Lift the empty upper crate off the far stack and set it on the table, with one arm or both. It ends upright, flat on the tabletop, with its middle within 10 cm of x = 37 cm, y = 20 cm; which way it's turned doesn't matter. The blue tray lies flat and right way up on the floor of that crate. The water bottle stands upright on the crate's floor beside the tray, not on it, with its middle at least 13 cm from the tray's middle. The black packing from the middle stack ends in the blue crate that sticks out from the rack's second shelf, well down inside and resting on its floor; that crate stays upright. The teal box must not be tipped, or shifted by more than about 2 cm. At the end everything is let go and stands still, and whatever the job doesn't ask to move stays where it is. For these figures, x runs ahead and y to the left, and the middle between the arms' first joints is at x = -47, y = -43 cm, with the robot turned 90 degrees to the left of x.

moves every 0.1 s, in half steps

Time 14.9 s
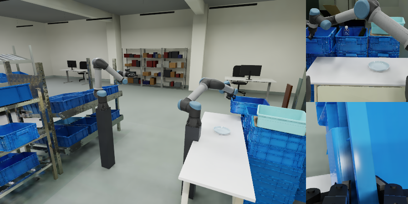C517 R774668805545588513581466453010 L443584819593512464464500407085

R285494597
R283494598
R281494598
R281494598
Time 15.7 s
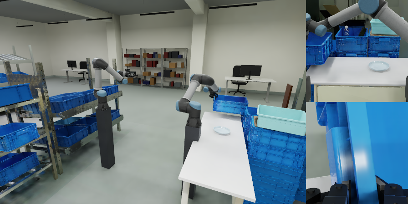C517 R722670827545588513581466453010 L443584819593512464464500407085

R334520476
R352528439
R371538393
R386546361
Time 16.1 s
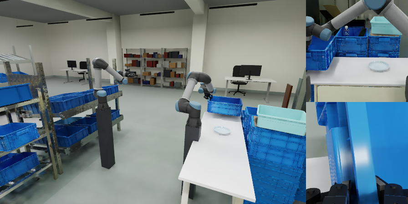C517 R703674821545588514581466453010 L443584819593512464464500407085

R398550341
R406554333
R419554343
R428554355
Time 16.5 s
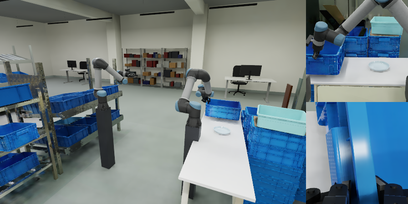C517 R692681803545588514581466453010 L443584819593512464464500407085

R443552382
R454550404
R469542431
R480536451
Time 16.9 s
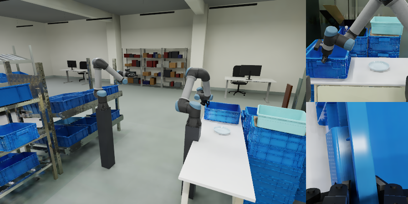C517 R685687791545588514581466452010 L443584819593512464464500407085

R488526468
R495518479
R496514484499500502537
R497514488499500502537
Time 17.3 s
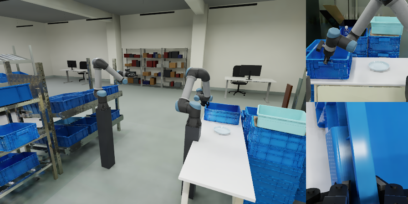C517 R685689789546588515581466452010 L443584819593512464464500407085

R497514488497500503537
R497514488497500503537
R498514490497500503530
R498512490497500503515
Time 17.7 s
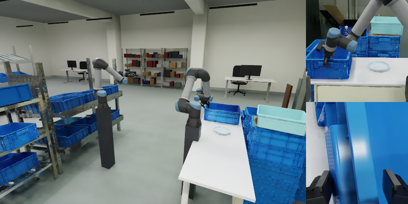C517 R685689788546588514581466452047 L443584819593512464464500407085

R498512492
R499510494
R499506496
hold
